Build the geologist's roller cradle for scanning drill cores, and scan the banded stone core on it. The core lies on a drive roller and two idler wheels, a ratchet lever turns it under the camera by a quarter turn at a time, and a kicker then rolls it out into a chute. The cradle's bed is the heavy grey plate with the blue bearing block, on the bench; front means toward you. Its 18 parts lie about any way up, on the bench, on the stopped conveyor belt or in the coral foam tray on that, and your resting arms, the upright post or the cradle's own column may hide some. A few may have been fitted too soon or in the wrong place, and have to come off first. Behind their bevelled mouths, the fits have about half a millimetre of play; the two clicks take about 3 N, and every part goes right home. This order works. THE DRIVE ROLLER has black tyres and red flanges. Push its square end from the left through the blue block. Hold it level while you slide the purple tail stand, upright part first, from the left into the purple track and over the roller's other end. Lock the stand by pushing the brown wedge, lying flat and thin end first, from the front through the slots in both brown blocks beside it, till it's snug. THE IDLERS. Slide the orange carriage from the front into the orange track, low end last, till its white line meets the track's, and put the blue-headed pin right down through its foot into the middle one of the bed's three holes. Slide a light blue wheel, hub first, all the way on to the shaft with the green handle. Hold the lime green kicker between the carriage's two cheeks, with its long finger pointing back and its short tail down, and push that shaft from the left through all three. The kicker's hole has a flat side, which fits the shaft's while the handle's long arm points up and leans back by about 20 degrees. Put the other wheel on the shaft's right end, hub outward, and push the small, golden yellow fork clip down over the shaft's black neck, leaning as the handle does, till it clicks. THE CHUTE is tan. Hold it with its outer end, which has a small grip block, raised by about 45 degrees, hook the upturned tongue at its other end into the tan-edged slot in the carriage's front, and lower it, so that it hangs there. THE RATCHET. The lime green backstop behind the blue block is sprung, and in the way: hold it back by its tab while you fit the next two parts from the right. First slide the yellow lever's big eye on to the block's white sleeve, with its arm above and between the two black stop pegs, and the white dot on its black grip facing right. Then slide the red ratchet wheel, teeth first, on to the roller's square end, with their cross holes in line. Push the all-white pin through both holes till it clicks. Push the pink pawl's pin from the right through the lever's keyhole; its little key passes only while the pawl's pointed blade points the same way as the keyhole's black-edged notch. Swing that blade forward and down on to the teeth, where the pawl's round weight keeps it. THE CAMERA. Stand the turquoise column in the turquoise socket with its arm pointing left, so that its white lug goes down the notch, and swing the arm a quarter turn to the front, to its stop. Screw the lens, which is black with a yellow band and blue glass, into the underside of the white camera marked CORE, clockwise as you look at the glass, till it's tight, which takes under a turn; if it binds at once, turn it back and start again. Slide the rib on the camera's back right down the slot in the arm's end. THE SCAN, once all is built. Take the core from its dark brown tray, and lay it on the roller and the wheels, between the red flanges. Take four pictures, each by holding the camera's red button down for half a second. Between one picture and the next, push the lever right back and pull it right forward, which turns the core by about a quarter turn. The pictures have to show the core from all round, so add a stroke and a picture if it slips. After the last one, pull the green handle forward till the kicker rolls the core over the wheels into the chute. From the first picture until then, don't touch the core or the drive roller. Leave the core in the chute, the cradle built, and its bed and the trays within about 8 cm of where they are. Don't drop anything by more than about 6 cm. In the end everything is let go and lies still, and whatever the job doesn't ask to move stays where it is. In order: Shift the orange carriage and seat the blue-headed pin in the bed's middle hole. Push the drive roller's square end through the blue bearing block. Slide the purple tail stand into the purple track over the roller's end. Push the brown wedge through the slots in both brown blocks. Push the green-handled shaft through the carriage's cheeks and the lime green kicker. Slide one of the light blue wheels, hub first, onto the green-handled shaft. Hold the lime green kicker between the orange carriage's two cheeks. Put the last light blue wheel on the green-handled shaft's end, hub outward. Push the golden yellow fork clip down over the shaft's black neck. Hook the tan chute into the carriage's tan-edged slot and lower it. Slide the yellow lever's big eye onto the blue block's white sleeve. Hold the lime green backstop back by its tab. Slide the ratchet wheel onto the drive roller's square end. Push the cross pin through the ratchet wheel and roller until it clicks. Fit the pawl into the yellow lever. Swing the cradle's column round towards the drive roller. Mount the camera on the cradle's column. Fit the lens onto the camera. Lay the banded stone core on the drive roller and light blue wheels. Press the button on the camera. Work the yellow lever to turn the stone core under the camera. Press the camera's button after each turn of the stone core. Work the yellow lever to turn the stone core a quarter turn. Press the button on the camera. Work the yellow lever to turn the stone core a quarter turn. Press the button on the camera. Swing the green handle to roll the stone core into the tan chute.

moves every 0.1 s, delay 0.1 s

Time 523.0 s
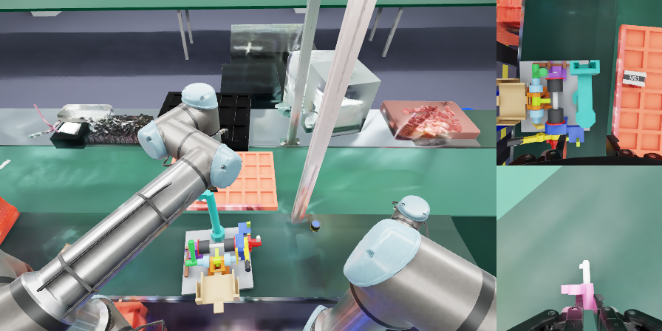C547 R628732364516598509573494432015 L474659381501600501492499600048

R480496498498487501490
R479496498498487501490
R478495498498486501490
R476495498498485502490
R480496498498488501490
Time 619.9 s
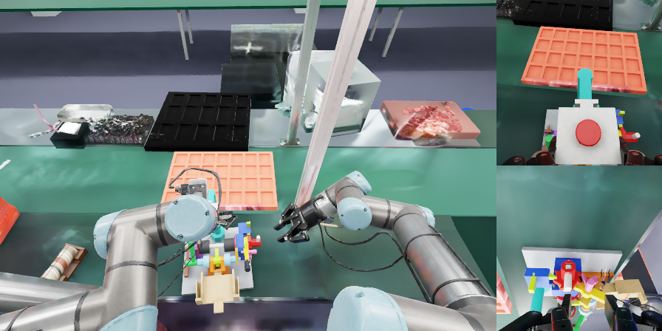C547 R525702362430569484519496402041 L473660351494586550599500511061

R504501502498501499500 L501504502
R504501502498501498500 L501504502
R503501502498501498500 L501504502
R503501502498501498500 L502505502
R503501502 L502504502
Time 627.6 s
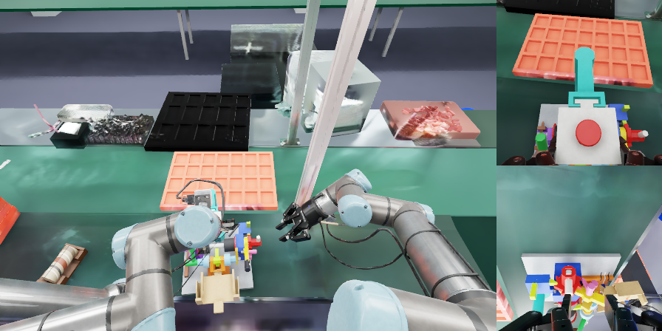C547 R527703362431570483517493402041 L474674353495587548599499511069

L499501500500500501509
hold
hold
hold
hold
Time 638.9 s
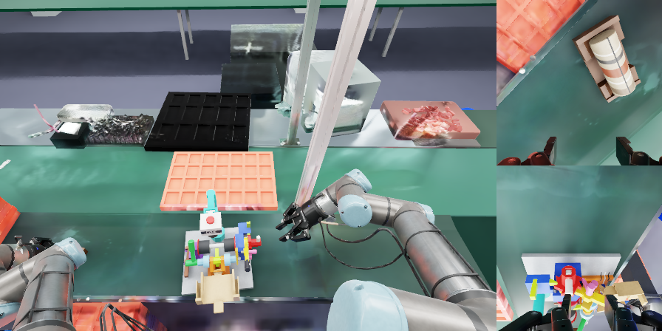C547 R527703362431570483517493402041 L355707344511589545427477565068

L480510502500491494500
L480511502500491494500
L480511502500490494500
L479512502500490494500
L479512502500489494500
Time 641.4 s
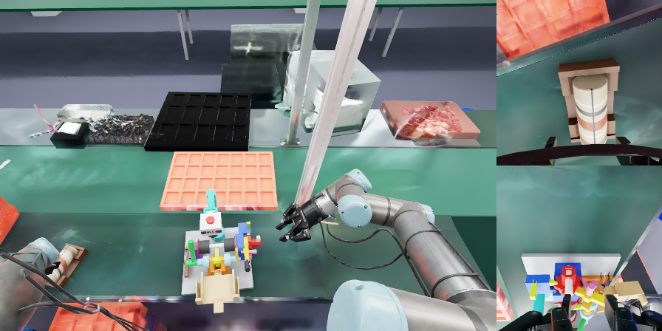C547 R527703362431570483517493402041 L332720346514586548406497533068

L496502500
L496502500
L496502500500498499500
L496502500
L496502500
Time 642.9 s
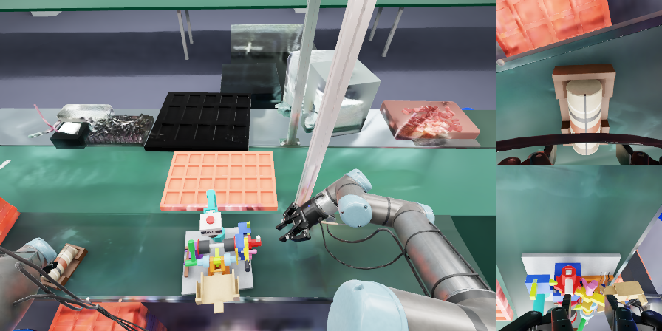C547 R527703362431570483517493402041 L329722346514586549404500528068

L499505498501499500500
L498511497501498500500
L499512496
L499516496500497500500
L499517496
L499516496
L500516497500498500500
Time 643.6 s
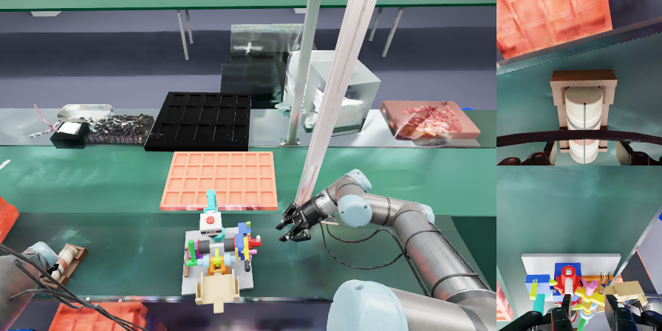C547 R527703362431570483517493402041 L329726345513586550403500526068

L500516499
L501515500
L501514502
L502513503
L502511504
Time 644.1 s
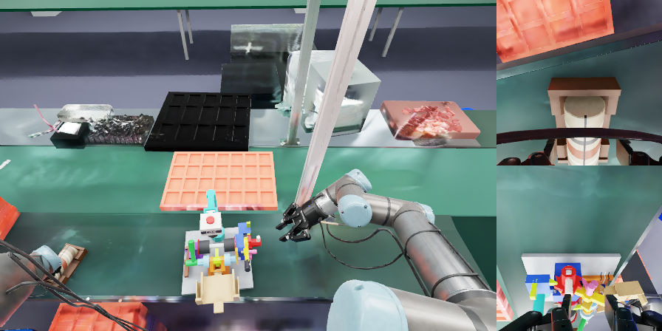C547 R527703362431570483517493402041 L329730345512586550403500525068

L502509503
L502508503
L502507503
L502507504
L502507504
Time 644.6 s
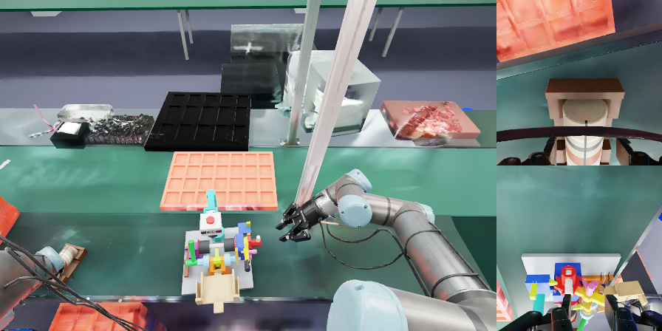C547 R527703362431570483517493402041 L329732346512586550403500525068

L502507503
L502506503
L502506502
L502505502
L502505502
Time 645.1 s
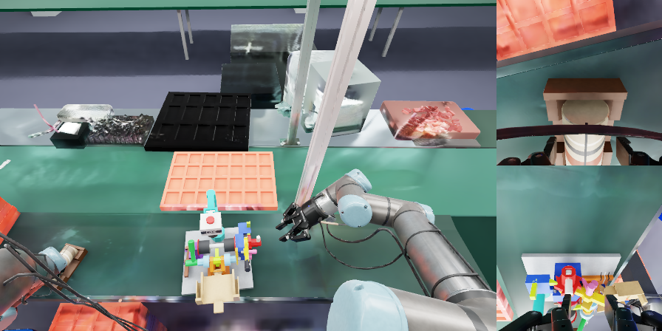C547 R527703362431570483517493402041 L329734347512586550403500525068

L502505502
L502505502
L502504502
L501504502
L501503501
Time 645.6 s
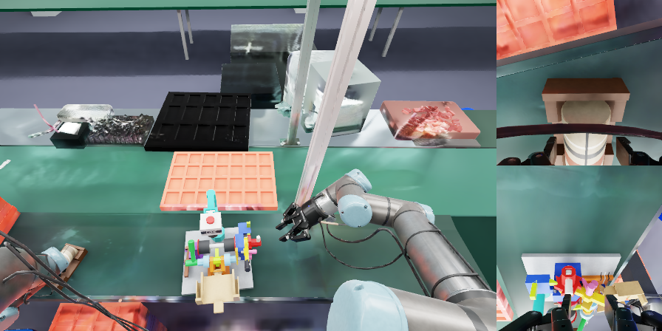C547 R527703362431570483517493402041 L329735348512586550403500525068

L501504501
L501503501
L502504502
L502504502
L502504502
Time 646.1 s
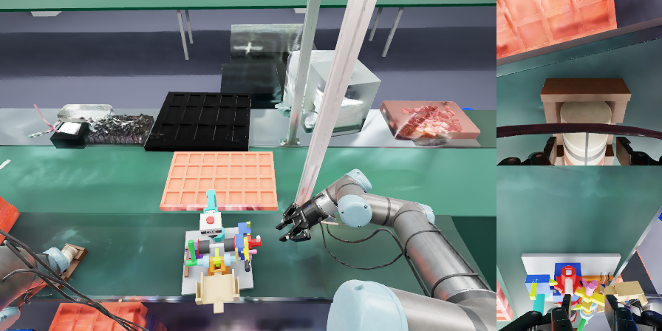C547 R527703362431570483517493402041 L329736348512586550403500525068

L502503501
L501502501
L501502500499500500460
L501501500499500500460
L501501500499500500460
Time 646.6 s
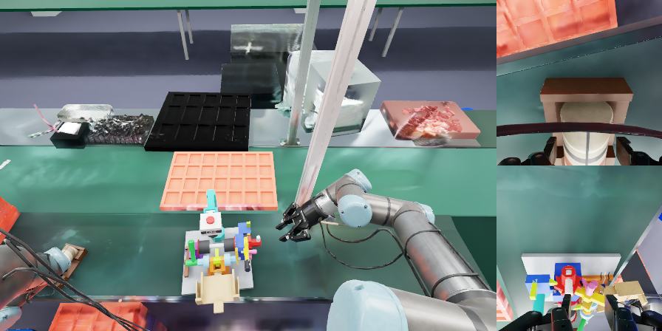C547 R527703362431570483517493402041 L330737349512586550403500525068

hold
L501500500500500500460
L500500500500500500460
L500500500500500500460
L500500500500500500460
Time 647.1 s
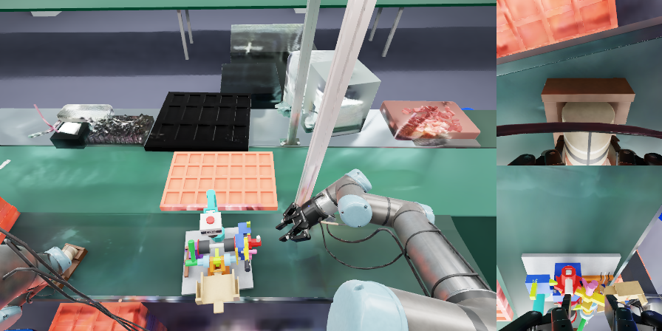C547 R527703362431570483517493402041 L330737349512586550403500524048

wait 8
L500494500
L500488500
L500482500
L500476500
L499480501
L504481500501501501490
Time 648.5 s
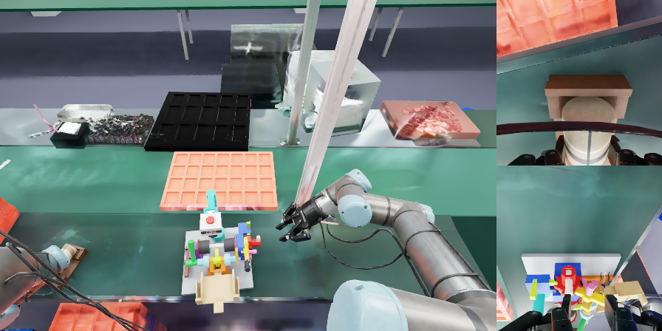C547 R527703362431570483517493402041 L330733348513586549403500524048

L508483499500503501490
L513483498500505501490
L516483497500506501490
L518483497500507502490
L518484497500507502490
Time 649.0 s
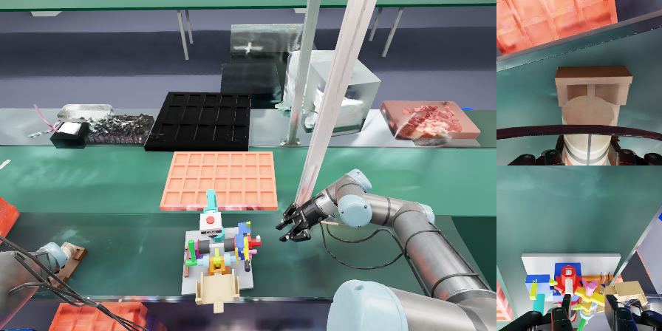C547 R527703362431570483517493402041 L334728348514586548404499529048

L519486497500507502490
L520488497500508502490
L522490497500508502490
L523492497500509502490
L524493497500509502490
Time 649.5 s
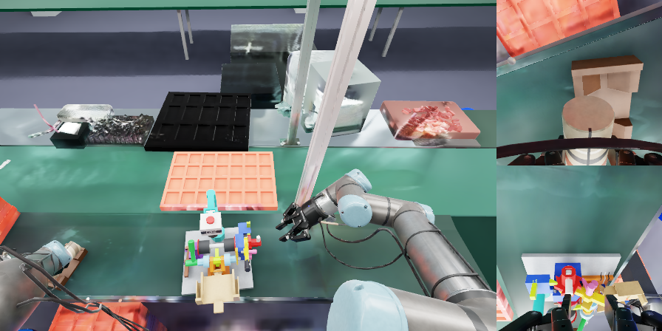C547 R527703362431570483517493402041 L339725347516587547407498536048

L524493496500509502490
L524493496500509502490
L520493497500508501490
L520494497500508501490
L521494497500508501490
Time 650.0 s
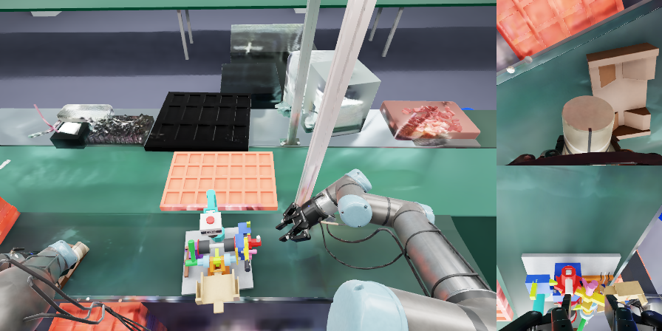C547 R527703362431570483517493402041 L347723346519587544411497545048

L522494497500508501490
L523493496501509501490
L524493496501509502490
L524493496501509502490
L524493496501509502490
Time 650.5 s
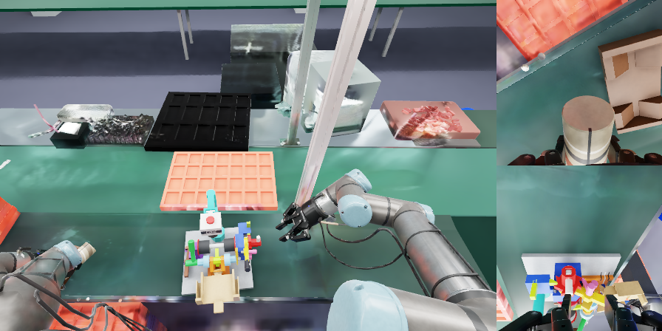C547 R527703362431570483517493402041 L354722346522588543415496552048

L521494497500508501490
L521494497500508501490
L521494497500508501490
L522494497501508501490
L523493496501509501490
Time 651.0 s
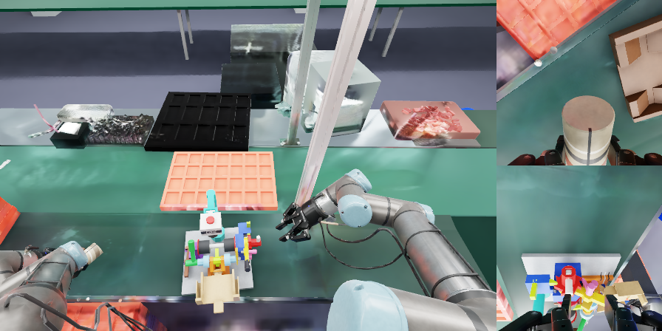C547 R527703362431570483517493402041 L360720345524588541419495559048

L524493496501509501490
L524493496501509501490
L524493496501509501490
L521494497501508501490
L521494497501508501490
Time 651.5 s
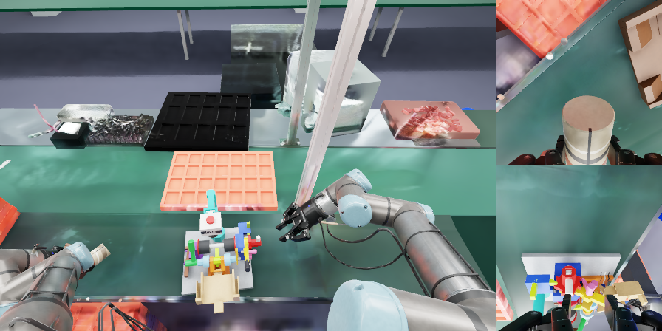C547 R527703362431570483517493402041 L367719344527588539425494566048

L521494497501508501490
L522494497501509501490
L523494497501509501490
L524493496501509501490
L524493496501509501490
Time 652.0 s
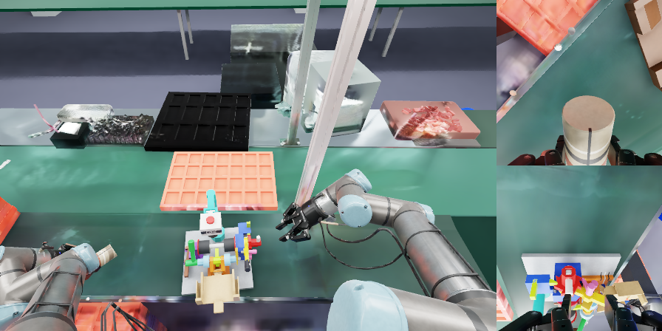C547 R527703362431570483517493402041 L373717343529588537431493572048

L525493496501509500490
L521494497501508500490
L521494497501508500490
L521494497502508500490
L523494497502508500490
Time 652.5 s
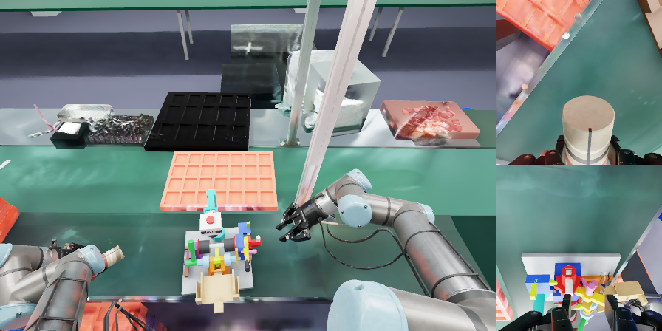C547 R527703362431570483517493402041 L381716342533588534438492578048

L524494497502509500490
L524494496502509500490
L524494496501509501490
L524494496501509501490
L521494497501508501490
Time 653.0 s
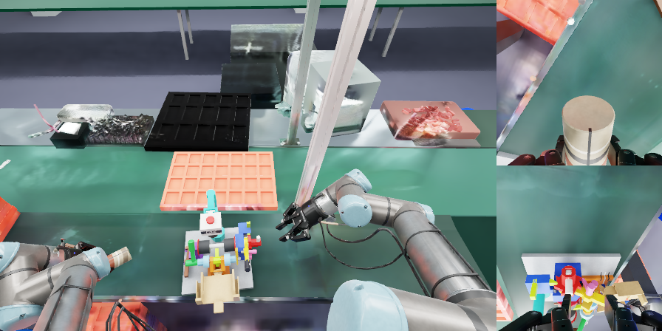C547 R527703362431570483517493402041 L387714342535588533445491583048

L521494497502508500490
L522494497502508500490
L523494497502508500490
L524494497502508500490
L524494497502508500490
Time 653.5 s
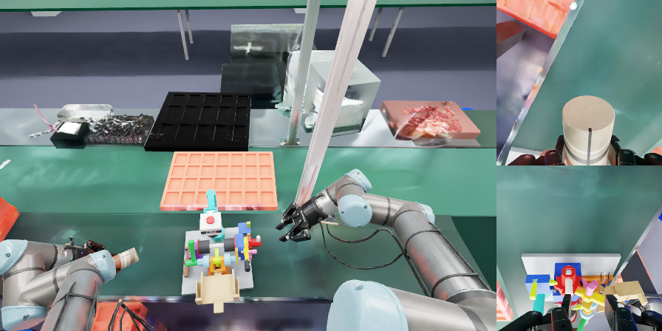C547 R527703362431570483517493402041 L394713341537588531452490587048

L524494497502508500490
L524494496502509500490
L520495497501507500490
L520495497501507500490
L521495497502507500490
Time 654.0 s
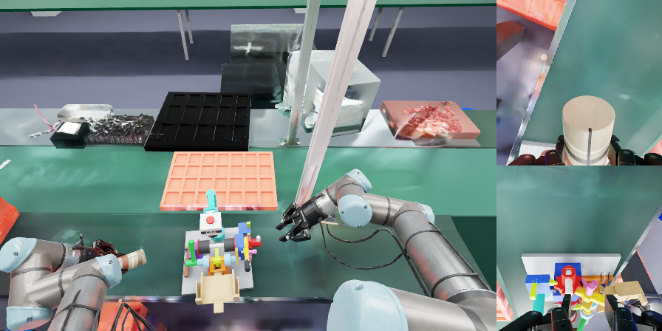C547 R527703362431570483517493402041 L401711340539587529459489591048

L522495497502507499490
L524495497502507499490
L524495497502507499490
L525495497502508500490
L523495497502507500490
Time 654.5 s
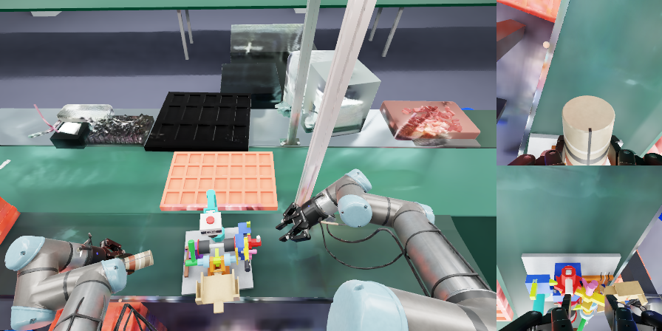C547 R527703362431570483517493402041 L408710339542587527466487593048

L523495497502507500490
L523495497502507500490
L523495498502507499490
L524495498502507499490
L524496498502506499490
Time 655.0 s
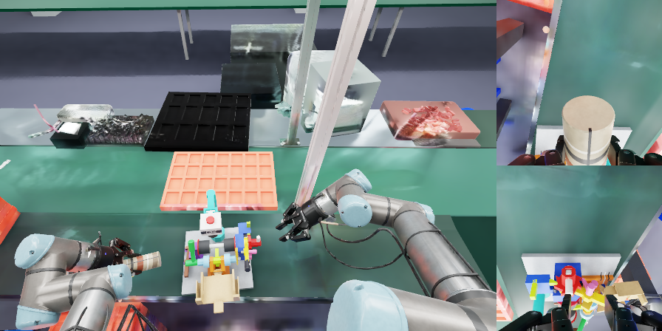C547 R527703362431570483517493402041 L415709339544586525474485595048

L525496497502506499490
L520496498501505499490
L520496498501505500490
L520496499501505500490
L522496498502505500490
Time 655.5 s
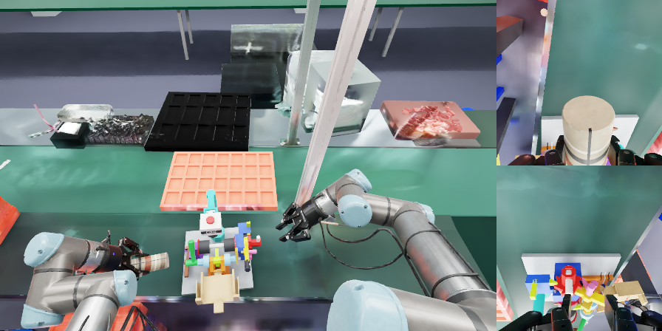C547 R527703362431570483517493402041 L421708338546586524479485596048

L523497498502505499490
L524496498502505499490
L521497499502504499490
L522497499502504499490
L522497499502504500490
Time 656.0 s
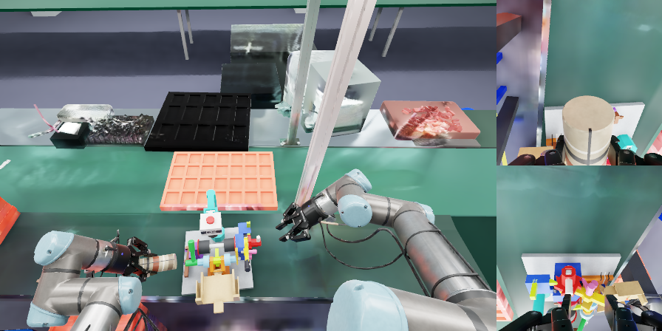C547 R527703362431570483517493402041 L428707338547585523484483597048

L523497499502504500490
L524497499501504500490
L524497499501504499490
L524498500501503499490
L524498500501503499490
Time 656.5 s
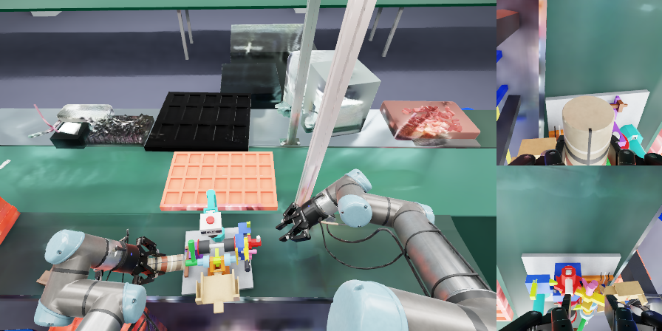C547 R527703362431570483517493402041 L435707338548585521488482598048

L525498500
L525498500
L521498500501502500490
L521499500
L521499501
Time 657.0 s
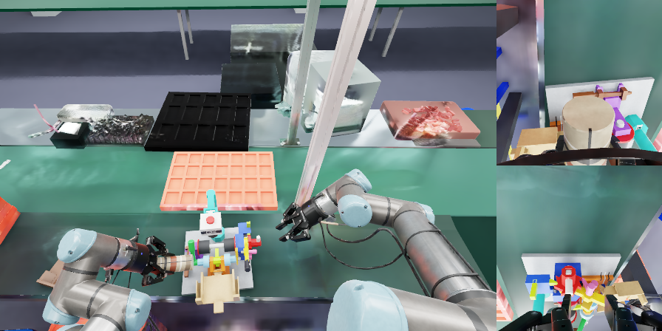C547 R527703362431570483517493402041 L442707338549585521490482598048

L522500501
L524500501
L519500501
L519500501
L520500501
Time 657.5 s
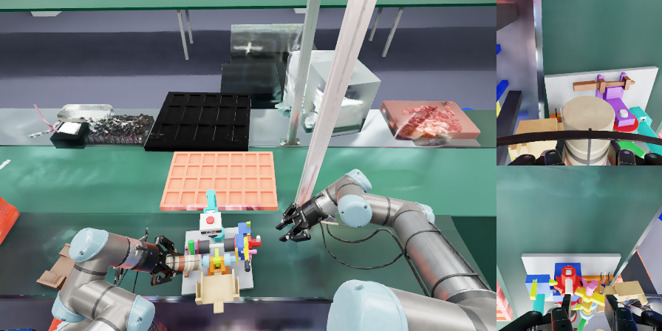C547 R527703362431570483517493402041 L448707338549585521490482598048

L522500501
L524500501
L519499501
L519499501
L520499501
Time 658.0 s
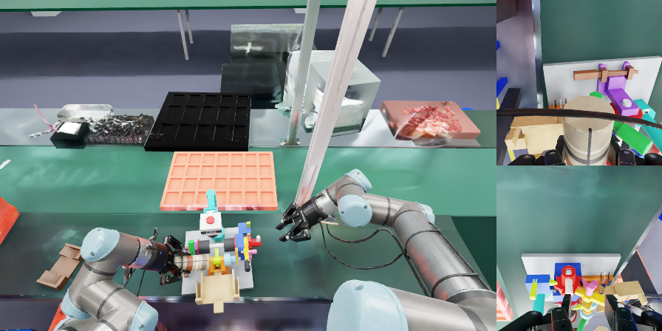C547 R527703362431570483517493402041 L455707339549585521490482598048

L522500501
L523500501
L519500501
L518500501
L517500501
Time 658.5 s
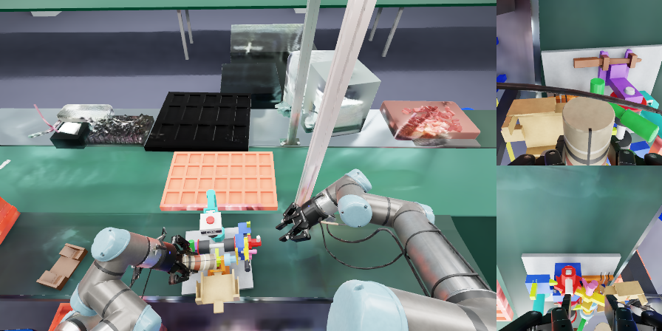C547 R527703362431570483517493402041 L461708339549585521490482598048

L517500501
L517500501
L516500501
L515500500
L512500500
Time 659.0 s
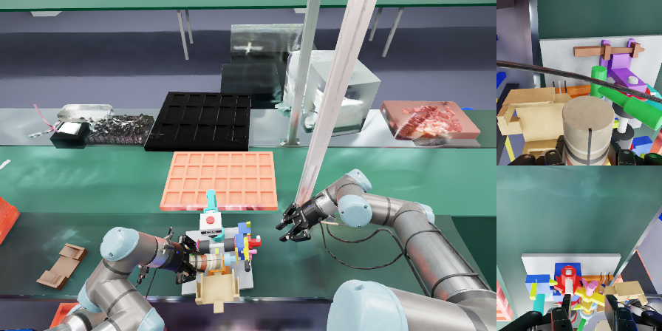C547 R527703362431570483517493402041 L465708340549585521490482598048

L511500500
L510500501
L510500501
L509500501
L509500501
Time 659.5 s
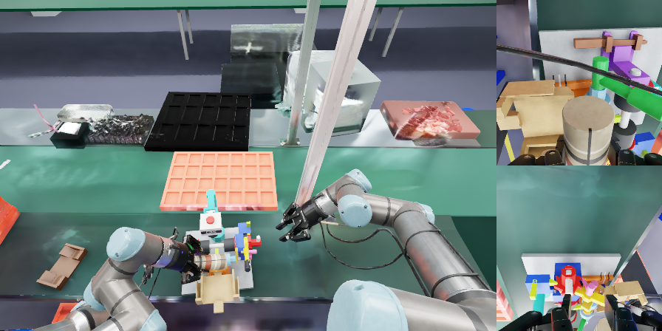C547 R527703362431570483517493402041 L468708340549585521490482598048

L508499500
L507499500
L506499500
L506499501
L505499501
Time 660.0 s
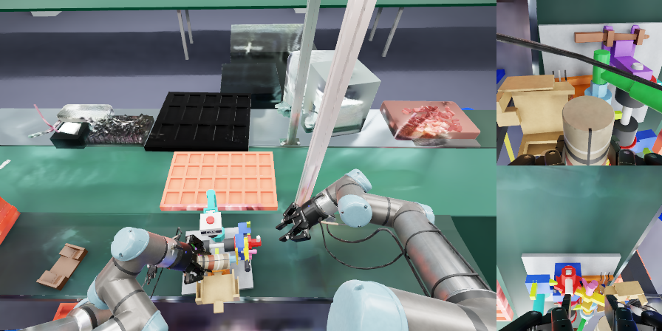C547 R527703362431570483517493402041 L470708340549585521490482598048

L505499501
L505499501
L505499501
L505499501
L505499501
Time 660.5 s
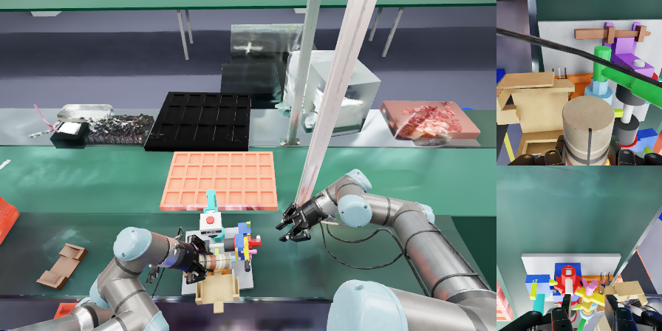C547 R527703362431570483517493402041 L471709340549585521490482598048

L505498500
L505498500
L505498500
L505498501
L504498501
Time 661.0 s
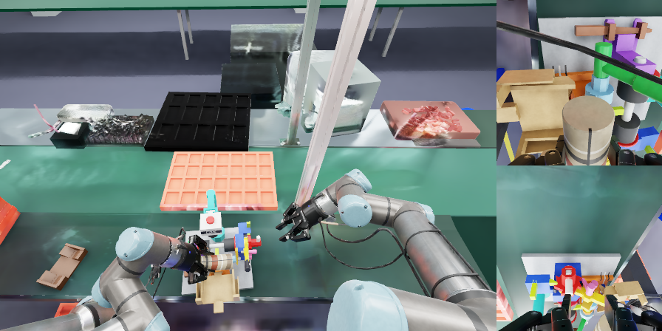C547 R527703362431570483517493402041 L473709340549585521490482598048

L503498501
L502498501
L501498501
L501498501
hold
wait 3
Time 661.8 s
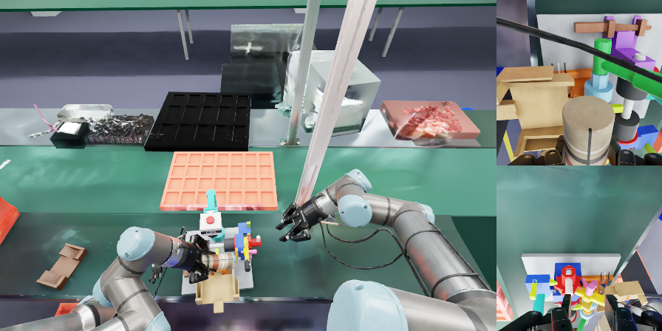C547 R527703362431570483517493402041 L473708341549585521490481598048

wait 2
L499502505
L499503511
L499505517500499501490
L499505520
L499504517
L499504516
L499504516
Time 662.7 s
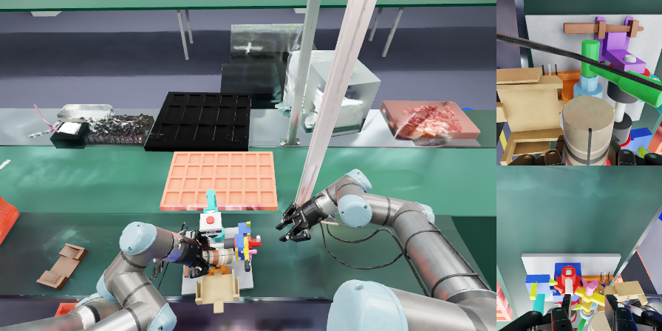C547 R527703362431570483517493402041 L473709345548585521490481598048

L499504514500499501490
L499504514
L499504514
L499504513
L500505512
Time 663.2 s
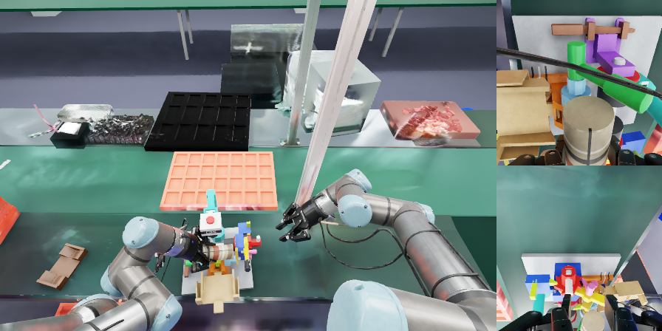C547 R527703362431570483517493402041 L472711350547585522489481598048

L500505511
L500505510
L500504507
L499503506
L499503505
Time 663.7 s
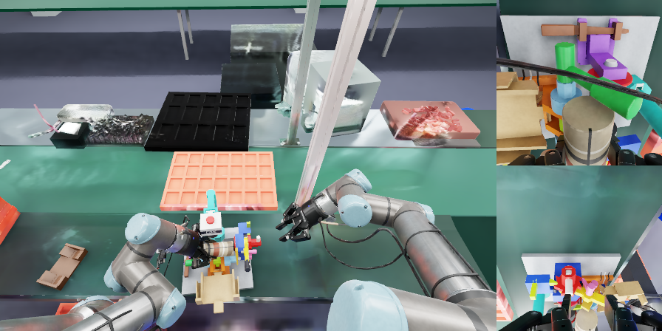C547 R527703362431570483517493402041 L472712353547585522489481598048

L499503505
L500504505
L500503504
L500503504
L500503504
